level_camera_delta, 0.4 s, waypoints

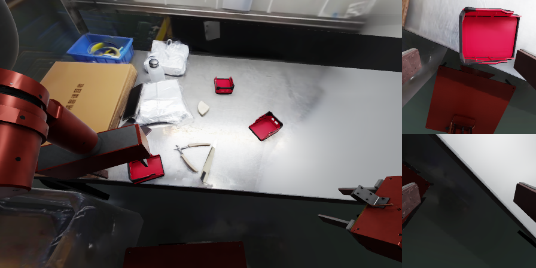R 375 437 60, -7 97 24, 76 -11 65, 94. L -179 411 142, -3 99 12, 95 -1 32, 94. Camera 512, 4 85 52, 100 -5 0

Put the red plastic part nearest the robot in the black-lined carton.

R500500500500500500500 L492512503501500501444
